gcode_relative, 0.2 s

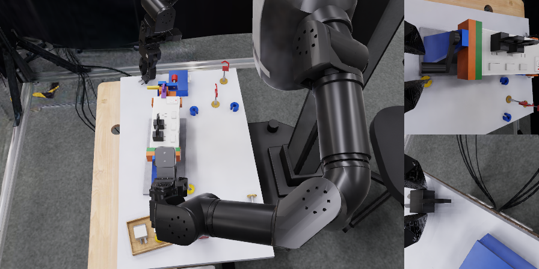R 443 -317 18, 23 12 -97, -48 88 -1, 32. L 354 263 230, -6 -64 -76, -100 10 0, 34. Camera 312 724 1192, -5 -53 -85, -99 10 0

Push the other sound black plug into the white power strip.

T1 G91 G1 X-0.7 Y2.9 Z9.4 A0.0 B0.2 C-0.1 S20.3
T2 G91 G1 X0.0 Y0.0 Z0.0 A0.0 B0.0 C0.0 S34.5
